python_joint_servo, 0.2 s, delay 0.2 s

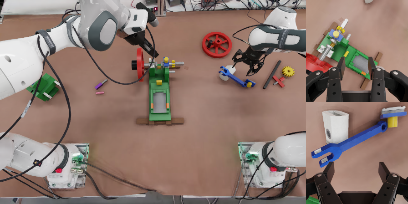R joints -2 4 10 -134 12 125 40, 436 -424 141, -24 16 -96, -63 -78 3, 78. L joints -20 -3 -22 -116 -29 131 29, 411 44 374, 2 -48 -88, -83 -50 26, 43. Camera -47 30 1042, 33 2 -94, -1 -100 -3
right.servo_j([-0.032, 0.067, 0.172, -2.346, 0.212, 2.190, 0.695])
right.gripper.move(0.078)
left.servo_j([-0.349, -0.059, -0.386, -2.031, -0.505, 2.292, 0.502])
left.gripper.move(0.043)

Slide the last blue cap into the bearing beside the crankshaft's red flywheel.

right.servo_j([-0.082, 0.120, 0.128, -2.327, 0.218, 2.189, 0.531])
left.servo_j([-0.356, -0.041, -0.378, -2.000, -0.614, 2.266, 0.733])
